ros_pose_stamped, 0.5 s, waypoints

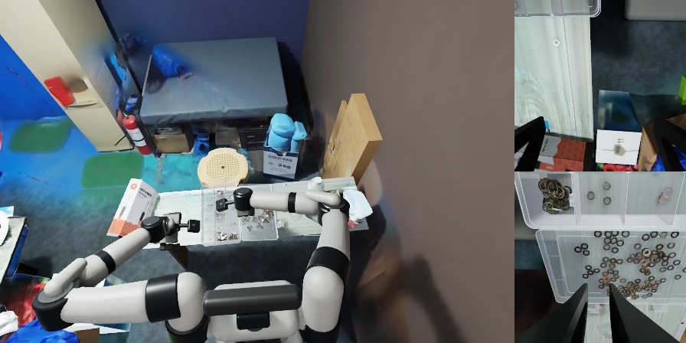R 401 13 129, 0 -1 -100, 100 2 0, 18. L 312 284 159, 2 0 -100, -100 0 -2, 89. Camera -87 -8 1194, 54 -3 -84, -8 -100 -1
right_pose: {position: {x: 0.4007, y: 0.0126, z: 0.1289}, orientation: {x: 0.700, y: 0.715, z: -0.003, w: 0.001}}
right_gripper: {position: 0.0178}
left_pose: {position: {x: 0.3121, y: 0.2840, z: 0.1592}, orientation: {x: -0.707, y: 0.707, z: -0.006, w: 0.009}}
left_gripper: {position: 0.0892}

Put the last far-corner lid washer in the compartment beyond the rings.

finished: true
